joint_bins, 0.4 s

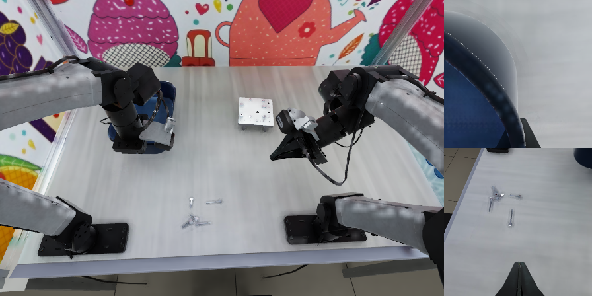R joints 5 65 50 -83 -52 -98, 125 -157 174, -15 78 -61, 99 17 -2, 0. L joints -32 84 58 -64 -2 60, 208 176 83, 3 3 -100, -100 4 -3, 3. Camera -123 -12 609, 53 -5 -85, -5 -100 3

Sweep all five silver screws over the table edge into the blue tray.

128 128 128 128 128 128 0 128 128 127 129 129 128 0
